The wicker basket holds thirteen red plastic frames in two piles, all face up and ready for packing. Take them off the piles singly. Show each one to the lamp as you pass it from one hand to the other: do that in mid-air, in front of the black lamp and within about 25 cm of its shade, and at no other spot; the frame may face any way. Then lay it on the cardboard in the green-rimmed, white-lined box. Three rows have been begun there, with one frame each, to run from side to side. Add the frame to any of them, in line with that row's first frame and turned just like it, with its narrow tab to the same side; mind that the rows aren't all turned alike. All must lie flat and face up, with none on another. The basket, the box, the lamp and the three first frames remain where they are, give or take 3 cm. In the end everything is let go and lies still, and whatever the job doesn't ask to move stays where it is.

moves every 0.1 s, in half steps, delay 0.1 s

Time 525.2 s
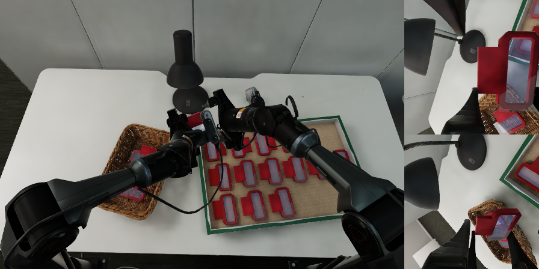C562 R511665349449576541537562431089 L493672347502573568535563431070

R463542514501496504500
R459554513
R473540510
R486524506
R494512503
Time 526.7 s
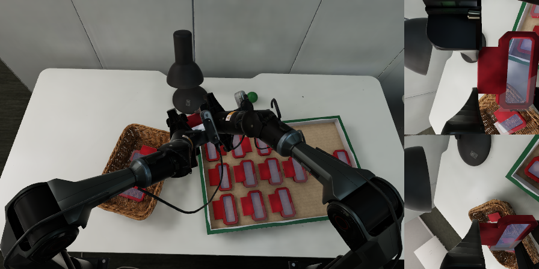C562 R505672351446574541536564432070 L493672347502573568535564431070

L501498499500500500521
R501504499 L501484484500502500514
L499474473
R520510497499494490490 L482478470493478490500
R538520499500488483490 L462492473486456480500
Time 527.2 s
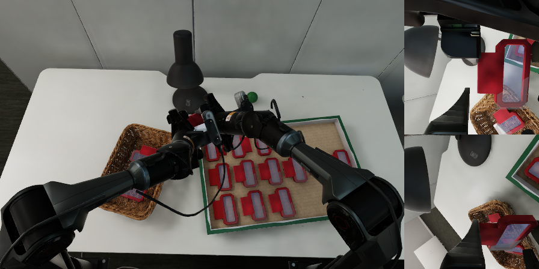C562 R505672351446574541537564433070 L495669345505572569536563431089

R568538494500478469490 L441520489479426468500
R595550493499470459490 L429540503476406456500
R624562483494460449490 L425554510474392452500
R643570476491452443490 L421564511473386453500
R655574463487448442490 L425568504476384456500
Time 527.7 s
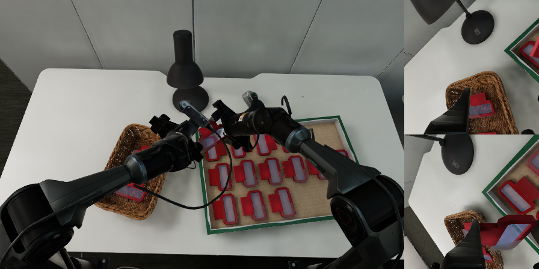C562 R523682349459586530565550443070 L485673344492582556585535462089

R661574454483446443490 L428566499477384458500
R661570443476444448490 L432564494479384462500
R661566435472444452490 L435562492480382463500
R658560423465444459490 L439560487480380466500
R657556413460444463490 L443558483480380469500
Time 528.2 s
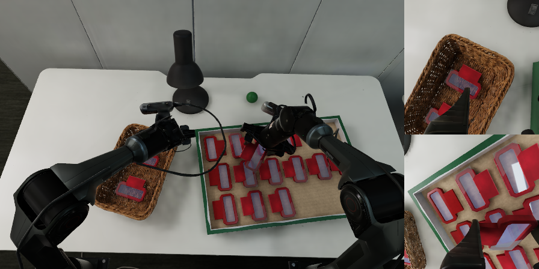C562 R551694341481598508592521466070 L475683345482591537596507527089

R650548401456442470490 L446556480479380473500
R645542394452442477490 L450554479479380476500
R627530395453448485490 L459568479482394482500
R612522399455454489490 L465582479483408486500
R582512418463466494490 L473580482486440494500
